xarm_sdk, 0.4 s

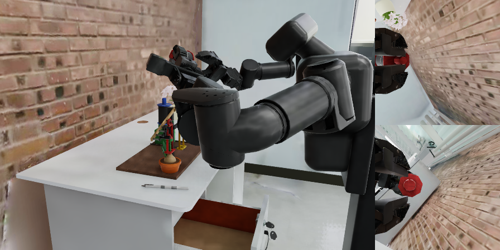R 448 -156 346, 41 85 32, 67 -4 -74, 41. L 476 -27 370, 57 -77 27, -46 -2 89, 16. Camera 55 958 423, 34 -90 -27, -94 -35 0
right.set_servo_cartesian([448.1, -156.4, 346.3, -66.4, -35.8, -39.7])
right.set_gripper_position(418)
left.set_servo_cartesian([476.4, -26.8, 370.3, 72.8, -21.6, 42.8])
left.set_gripper_position(164)

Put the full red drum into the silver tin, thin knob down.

right.set_servo_cartesian([449.6, -150.0, 350.2, -66.0, -36.4, -39.9])
right.set_gripper_position(419)
left.set_servo_cartesian([476.4, -26.8, 370.2, 72.8, -21.6, 42.8])
left.set_gripper_position(0)
